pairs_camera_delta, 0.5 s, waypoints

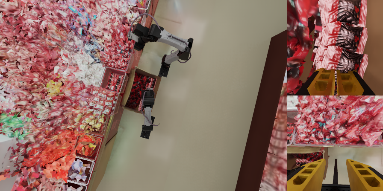R -54 -385 951, -47 -6 88, 26 -96 7, 40. L 50 -15 1386, 12 -35 93, 96 28 -2, 0. Camera 1182, 0 -7 -100

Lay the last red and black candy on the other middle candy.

R: position x=+0 y=+0 z=+0 rotation rx=+0.0 ry=+0.0 rz=-0.1 grip=-1 | L: position x=+0 y=-1 z=+8 rotation rx=+0.0 ry=+0.0 rz=-0.1
